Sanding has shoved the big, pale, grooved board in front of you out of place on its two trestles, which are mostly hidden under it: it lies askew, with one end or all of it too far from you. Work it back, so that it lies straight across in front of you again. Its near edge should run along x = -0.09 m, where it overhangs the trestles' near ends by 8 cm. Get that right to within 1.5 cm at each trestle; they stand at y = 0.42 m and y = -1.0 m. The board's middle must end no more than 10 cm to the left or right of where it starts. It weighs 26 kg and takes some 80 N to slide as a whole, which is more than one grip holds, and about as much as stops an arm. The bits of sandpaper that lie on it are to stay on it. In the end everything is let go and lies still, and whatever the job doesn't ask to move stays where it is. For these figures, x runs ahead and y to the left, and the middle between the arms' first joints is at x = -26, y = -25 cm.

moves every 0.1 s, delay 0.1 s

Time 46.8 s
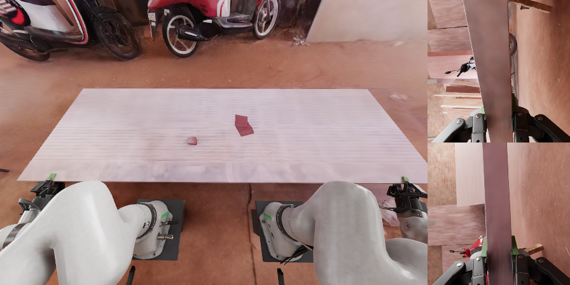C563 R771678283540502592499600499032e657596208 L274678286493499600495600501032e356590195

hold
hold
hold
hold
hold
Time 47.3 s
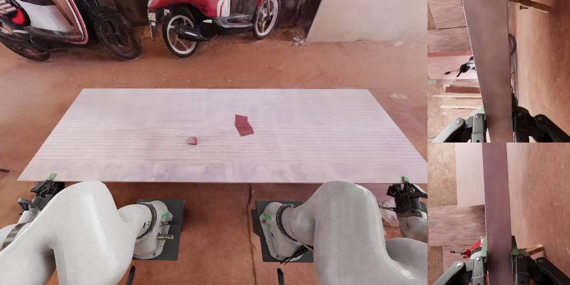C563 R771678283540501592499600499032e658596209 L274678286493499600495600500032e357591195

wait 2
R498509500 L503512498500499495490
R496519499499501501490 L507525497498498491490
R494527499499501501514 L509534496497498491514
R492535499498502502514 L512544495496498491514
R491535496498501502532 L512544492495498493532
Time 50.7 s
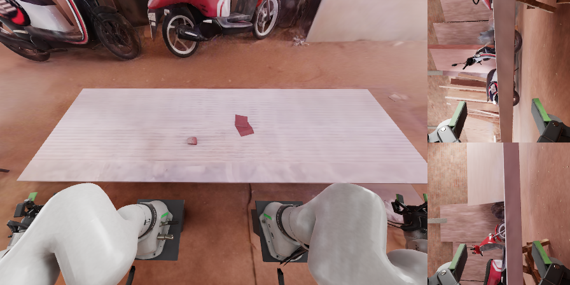C563 R763672264540495592501600505091e652591195 L275676265490494599500600506091e363592185

R491549497491501504500 L507542499490501496500
R491549497491501504500 L508542498490501496500
R491549497491501504500 L508541498491501496500
R492544497493501503500 L507534498493501497500
R495532497495501502500 L504529498494501498500
R500519497497501501500 L503527497494501498500
R504510496497501501500 L503527497494501498500
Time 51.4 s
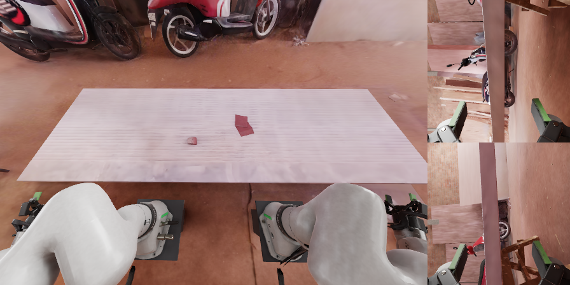C563 R759682264540500592498600501091e652594195 L276679265491497600501600503091e363592186

R506507496497501501500 L503527497494501498500
R506506497497501501500 L503526497494501498500
R506506497497501501500 L502526497494500498500
R506506497497501501500 L501522498495500499500
R506506497497501501500 L500518498496500499500
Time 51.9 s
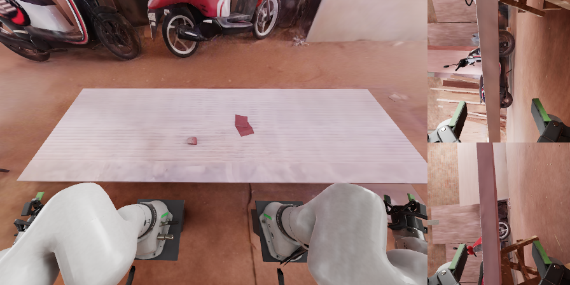C563 R759682264540500592498600501091e652594195 L277681265491499600502600501091e362592186

R506506497497501501500 L501517498497500499500
R505504498 L501517497497500499500
R504503499 L501517497497500499500
R503502500 L501517498497500499500
R502502501 L501516498497500499500
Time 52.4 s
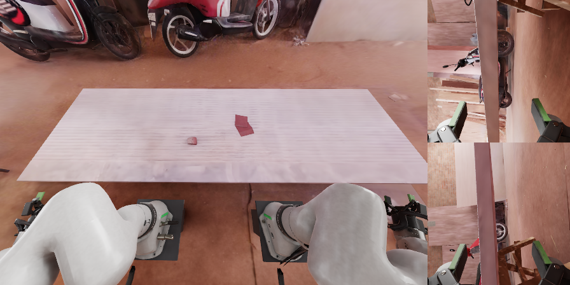C563 R761683263541502591498600498091e652594195 L277682265491499600502600501091e362592186

R502502501 L500516498497500499500
R502502501 L500516498497500499500
R502502501 L500516498497500499500
R501502501 L501516498497500499500
R501502501 L501516498497500499500
R501502501 L500514498
R501501501 L500512498
R501501501 L500511498
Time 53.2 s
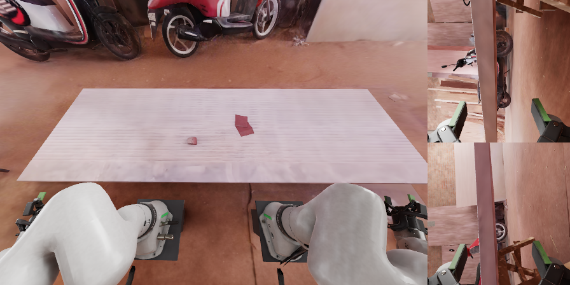C563 R761683263541502591498600498091e652594195 L277683265491500600503600500091e362593187

R501501501 L500511499
R501501501 L500511499
R501501501 L500511499
R501501501 L500511499
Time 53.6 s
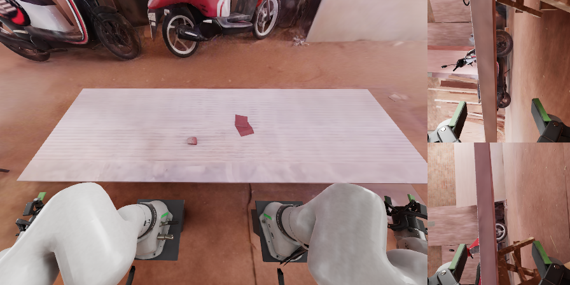C563 R761683263541503591498600498091e652594195 L277683265491500600503600500091e362593187

done
